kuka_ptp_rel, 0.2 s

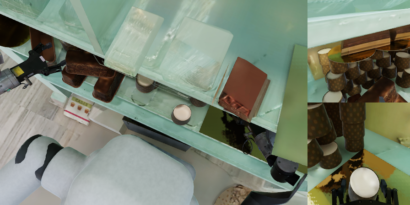R joints -9 15 15 -113 -5 30 61, 435 -185 48, 64 64 -42, 70 -71 0, 70. L joints 64 24 -69 -121 -51 12 -55, 262 439 186, 90 -35 -27, -38 -93 -5, 71. Camera 91 -7 929, 23 12 -97, 46 -89 0

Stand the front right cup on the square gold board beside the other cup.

R: PTP_REL {A1 -0.19, A2 0.12, A3 -0.01, A4 0.05, A5 -0.01, A6 -0.28, A7 -0.01}
R: GRIP(70.6)
